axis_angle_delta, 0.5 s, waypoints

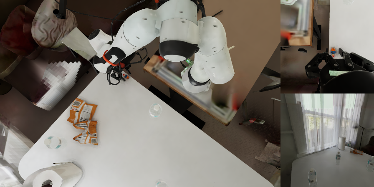R 216 -341 15, -2 45 -89, 100 0 -2, 50. Camera 508 -18 1145, -22 -16 -96, -59 80 0

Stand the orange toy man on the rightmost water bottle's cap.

gripper: 0.0
